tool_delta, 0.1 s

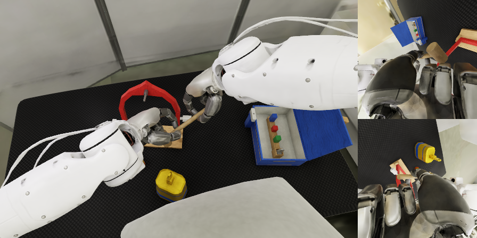R 50 531 289, -3 95 -31, 39 -28 -88, 9, tips -39 -87 195, -36 -101 194, -20 -77 99, -1 -80 93, 17 -86 82. L -3 546 260, 72 69 4, -36 32 88, 9, tips -41 88 192, -40 105 192, -21 76 101, -1 78 95, 16 83 83. Camera 780, 0 88 47, 100 0 0

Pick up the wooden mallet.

R500500500500500500491t500500500i500500500 L501500501500500500531t499497502i499504502
